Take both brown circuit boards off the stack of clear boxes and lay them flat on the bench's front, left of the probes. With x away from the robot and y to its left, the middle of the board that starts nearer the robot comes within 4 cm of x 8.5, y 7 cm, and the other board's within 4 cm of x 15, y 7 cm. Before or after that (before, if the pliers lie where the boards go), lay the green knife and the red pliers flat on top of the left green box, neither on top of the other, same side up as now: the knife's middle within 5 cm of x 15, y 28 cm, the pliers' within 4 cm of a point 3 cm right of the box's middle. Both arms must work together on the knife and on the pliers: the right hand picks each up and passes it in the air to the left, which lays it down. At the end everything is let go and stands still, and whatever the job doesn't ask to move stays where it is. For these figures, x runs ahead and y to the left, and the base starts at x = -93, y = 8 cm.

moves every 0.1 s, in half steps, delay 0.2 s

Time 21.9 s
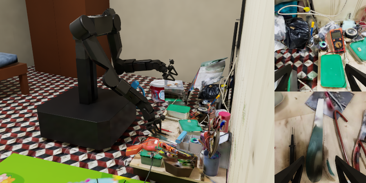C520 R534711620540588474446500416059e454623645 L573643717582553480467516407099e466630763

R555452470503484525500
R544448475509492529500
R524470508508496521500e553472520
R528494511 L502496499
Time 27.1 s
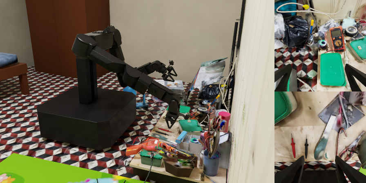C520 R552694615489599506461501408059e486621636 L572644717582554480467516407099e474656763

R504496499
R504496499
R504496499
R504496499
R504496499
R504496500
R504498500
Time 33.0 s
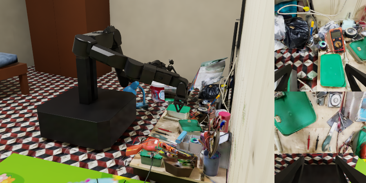C520 R565668619493600504462502407059e490609625 L572643717582553480467516407099e474656763

R500502506
R500502506
R500502506
R500502506
R500502506
R501502504
R500502506
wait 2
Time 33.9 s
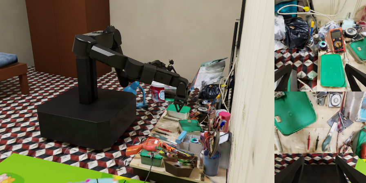C520 R565668620493600504462501407059e490609626 L572643717582553480467516407099e474656763

R499502496
R499502496
R497504493e499502498
R491512488499502503500e497504497
R481522479500508504500e496506495
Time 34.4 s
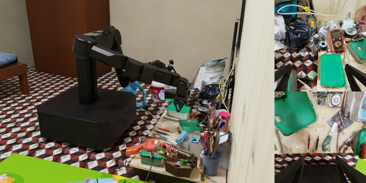C520 R565668620493600504462501407059e491609626 L572643717582553480467516407099e474656763

R474532465497510508500e493510494
R467538453497514510500e493510492
R457544429490518512500e489516489
R456544429489518511500e488520492
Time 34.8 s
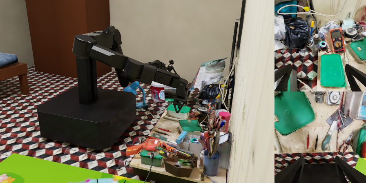C520 R563670617490599505459500409059e490609625 L572643717582553480467516407099e474656763

R458538420480516510500e486524492
R462530429491522504500e484522487
R466518410483522500500e485518484
R475508413486520497500e485516482
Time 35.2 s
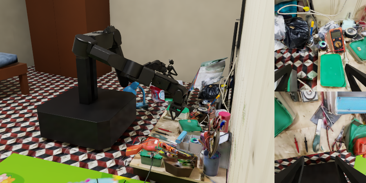C520 R556676605485599501448493415059e489611623 L572643717582553480467516407099e474656763

R484496414486520491500e485516482
R490484414487518488500e483516479
R500470412481516484500e482516475
R512456420473502485500e484514480
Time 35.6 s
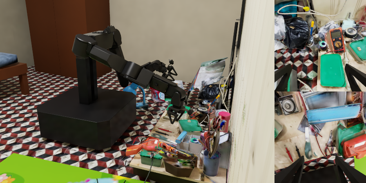C520 R554676592490599496438491422059e487613622 L572643717582553480467516407099e474656763

R523452444479504478500e485518489
R533444464480498476500e488514490
R541440478480492476500e488512492
R544442496482488477500e491510493
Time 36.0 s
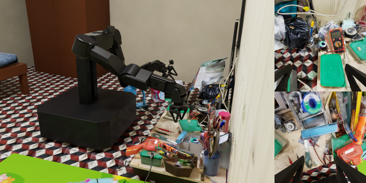C520 R560667583504599486434493426059e485615619 L573643717582553480467516407099e474656763

R546444519487484477500e493508494
R543452528488480479500e492510497
R539460541491480482500e492510497
R532466545494482485500e495508498
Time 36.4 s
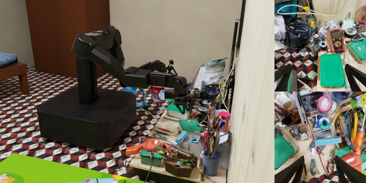C520 R570654586523595479441497420059e484615618 L573643717582553480467516407099e474656763

R525474544493482488500e495508498
R518486540496484491500e493510498
R509494529498488494500e493510498
R502500516500494496500e495508498
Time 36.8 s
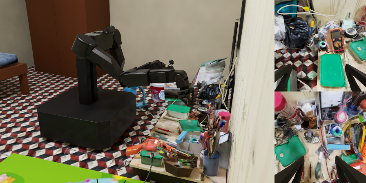C520 R577647596536591480452500412059e484615618 L573643717582553480467516407099e474656763

R497506503e495508498
R494510496
R493512494
R493512494
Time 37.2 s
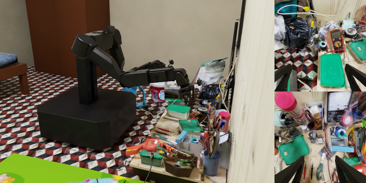C520 R579645600539590481456501410059e484616618 L573643717582553480467516407099e474656763

R493512494
R493512492
R496510495
R499504496
R499502496
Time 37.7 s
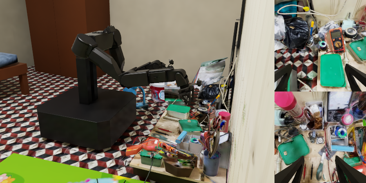C520 R579646600539590481456501410059e483617618 L573643717582553480467516407099e474656763

R499502496
R499502496
R499502496
R499502496
R499502496
R499502496
R499502496
R499502496
R491510499
R482518505498502501500
R467538515497504497500
R455550522496504495500
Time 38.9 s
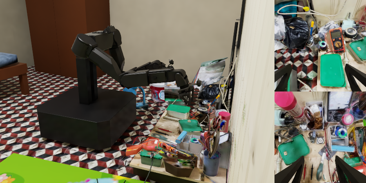C520 R578647600539590482456501410059e482618619 L573643717582553480467516407099e474656763

R462542523
R466534522496502495500
R464530523495504493500e458546503
R460532530495502493500e453548505
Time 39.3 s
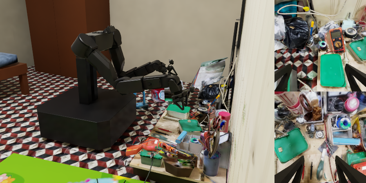C520 R570657604539590480453501412059e474630622 L573643717582553480467516407099e474656763

R467534519495498498500
R466534517497502497500
R462534519495504493500
R455540528495502493500
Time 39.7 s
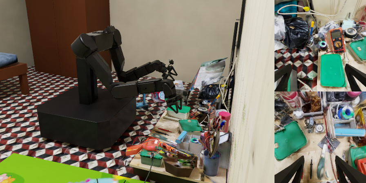C520 R562665608541589478451501413059e466638623 L573643717582553480467516407099e474656763

R463540525e461530504
R469534525497500497500e465524503
R467528519493502494500
R454538526495504493500
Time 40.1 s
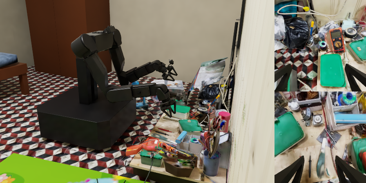C520 R554674612542588476449501414059e457645626 L573643717582553480467516407099e474656763

R461542526
R466538528499500498500
R470532529497502493500
R462540536498502494500e457522517
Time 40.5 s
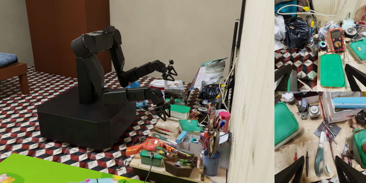C520 R546682615543586473446500416059e449651629 L573643717582553480467516407099e474656763

R464544533e466516507
R475542531497496499500
R475544512496502495500
R469558519
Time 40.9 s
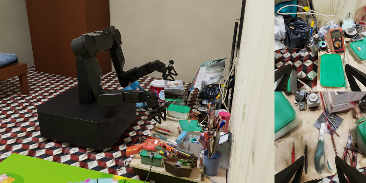C520 R540689619545584470445500417059e442654632 L573643717582553480467516407099e474656763

R468556523501500502500
R483546517
R494542511e499500498
R492544512e502500495
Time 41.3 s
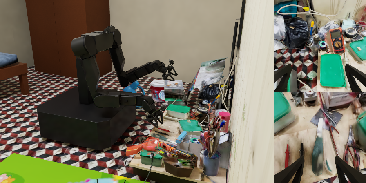C520 R535697620548581467444500417059e437657634 L573643717582553480467516407099e474656763

R494536513
R494530502
R493528503
R493520503
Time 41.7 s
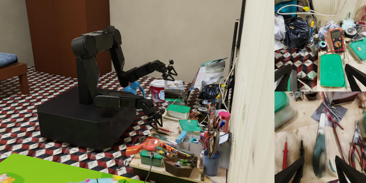C520 R535703622548582468444501417059e437657634 L573643717582553480467516407099e474656763

R493520505
R496522506
R492526507e503498492
R493526509e503498492
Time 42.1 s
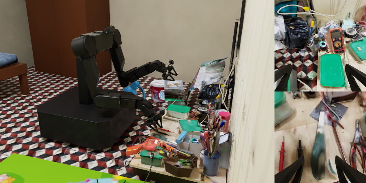C520 R535705622548581468444501417059e437657634 L573643717582553480467516407099e474656763

R498514501
R499508498
R500504500
hold
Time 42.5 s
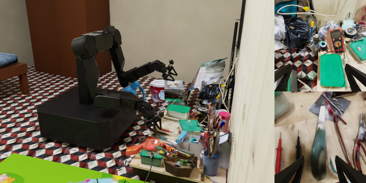C520 R534708623547582469444501417059e437656633 L573643717582553480467516407099e474656763

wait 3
R499504498
R499504498
hold
hold
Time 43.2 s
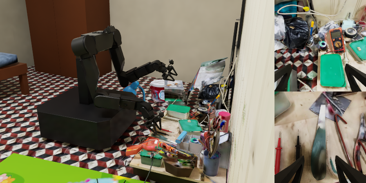C520 R533709623547582469444501417059e437656633 L573643717582553480467516407099e474656763

hold
R503510501
R508518503
R506526504
R511522506
R509518507
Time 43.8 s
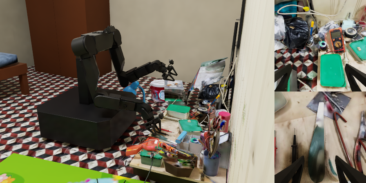C520 R533712622547582468444499417059e437656633 L573643717582553480467516407099e474656763

R510514509
R512510515
R512512515e517496500
R508516516e517496500
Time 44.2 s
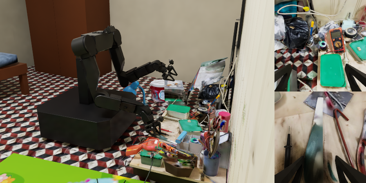C520 R533716621547582467445498417059e438656633 L573643717582553480467516407099e474656763

R510510509
R513502510
R507504508
R505504509
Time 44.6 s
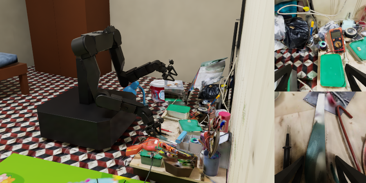C520 R534719621547582467443499418059e440655632 L573643717582553480467516407099e474656763

R504504509
R504502509
R503504507
R504504509
R504504509
R504504509
R503504507
R504504509
R503504507
R501504508
R503504507
R501504508503502501460
R501504508503502501460
R501502508503500501460
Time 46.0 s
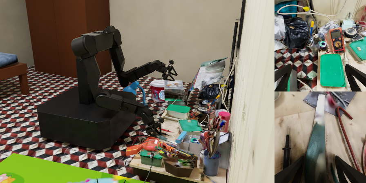C520 R534719621547582467444499417052e440655632 L573643717582553480467516407099e474656763

R501502508503500501463
R502502506502500499463
R501502508502500499463
R498492507 L499504498500504500500
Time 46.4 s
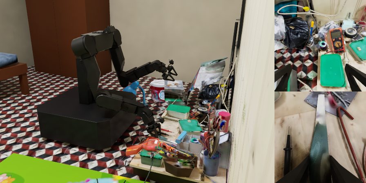C520 R534719621547582468444500417038e440655632 L573643717582553480467516407099e474656763

R497480508 L497504497502506499500
R500448511 L492508497504510499500
R499426513 L490510495506514498500
R504430505499498492490 L490510495504510500500
R506428504494490490490 L484514493506514500490
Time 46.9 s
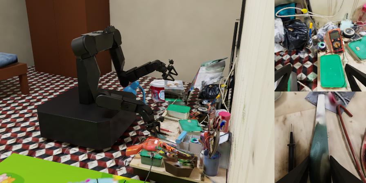C520 R533715624544585469443499418038e439655632 L573642716582552477463517409099e475655765

R501422513493482492490 L482514486505522496490
R499424515495482491490 L483516494507518497495
R506432515491476487490 L480518493510520498495
R509442522489466487490 L476516481509528495495
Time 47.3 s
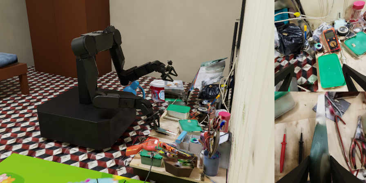C520 R532703625547583470449498414038e435656628 L571644714580551469454522414089e475654770

R501460525488464490490 L474520489511530496491
R503466520485464489490 L472524489512530498494
R504474522486464491490 L476522488511528496491
R504478522488464490490 L475528486509528496494
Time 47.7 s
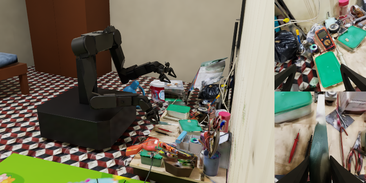C520 R533695629558578477470494405038e432654621 L567645711575550457439530427080e475651778

R508478521488464490490 L475530486510530498491
R507478519488466490490 L477534490513528499494
R509478522488464490490 L480534493513526499491
R514472520487464488490 L481530490512528498494
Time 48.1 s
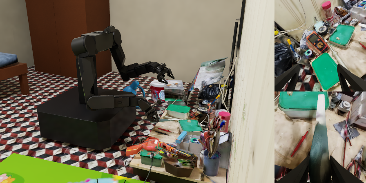C520 R534694633566573486495485401038e429652614 L562647706567548444426538444068e477647785

R517468517489464487490 L481530490512528498492
R516472520488464490490 L486528492514526497495
R514474518488466490490 L488524490511526496491
R515474522487464488490 L488524492511528496494
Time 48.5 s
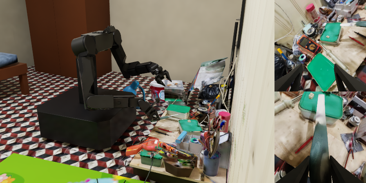C520 R535692637572569498520477405038e430648607 L556651703556551434418544464057e480642791

R514476518485464489490 L486528492514528497491
R512480515486466491490 L491526493515526494494
R512480515486466491490 L488524490513526495494
R513482517486464491490 L486524491512526498500
